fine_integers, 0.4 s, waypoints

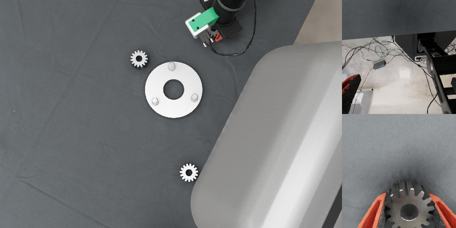R 269 -303 14, 11 17 -98, 83 -56 0, 42. L 131 236 180, -29 1 -96, -13 -99 3, 97. Camera 211 56 924, 7 -14 -99, -90 -44 0
26950,-30342,1445,-26750,-14270,-2684,4169,13084,23626,18044,30898,-2075,-4577,9740

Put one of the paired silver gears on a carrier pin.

26952,-29895,2845,-26749,-14328,-2654,0,13089,23625,18043,30899,-2075,-4573,9740
